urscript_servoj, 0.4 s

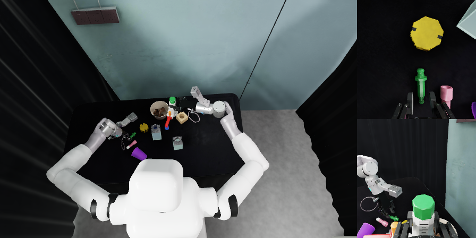R joints 60 44 -58 -77 61 9 46, 552 -29 314, 29 93 -20, 95 -30 0, 35. L joints -68 53 83 -84 -49 51 -25, 475 268 34, 23 -22 -95, -71 -70 0, 32. Camera -96 -48 1296, 49 -1 -87, -1 -100 1
servoj([1.0393, 0.7742, -1.0050, -1.3465, 1.0602, 0.1515, 0.7998]) # right
rq_move(131) # right
servoj([-1.1812, 0.9324, 1.4519, -1.4630, -0.8533, 0.8882, -0.4436]) # left
rq_move(143) # left

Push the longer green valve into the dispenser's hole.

rq_move(255) # right
servoj([-1.1568, 0.9021, 1.4583, -1.4234, -0.8501, 0.8612, -0.4291]) # left
rq_move(255) # left
